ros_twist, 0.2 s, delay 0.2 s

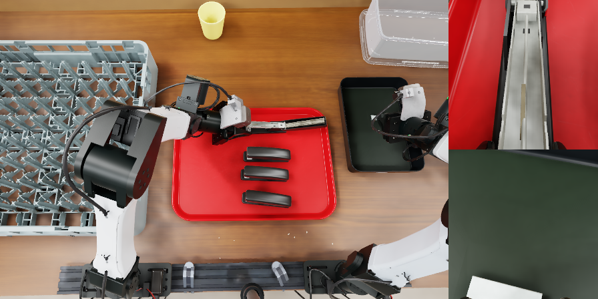R 387 -408 39, 64 10 -76, 16 -99 1, 41. L 371 -34 16, 2 -87 -49, -100 -2 0, 29. Camera 64 30 785, 31 0 -95, -2 -100 0

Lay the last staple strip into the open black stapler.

right_twist: {linear: {x: -0.005, y: -0.025, z: -0.013}, angular: {x: -0.07, y: 0.22, z: 0.63}}
right_gripper: {position: 0.032}
left_twist: {linear: {x: 0.000, y: 0.000, z: 0.000}, angular: {x: 0.00, y: 0.00, z: 0.00}}
left_gripper: {position: 0.000}
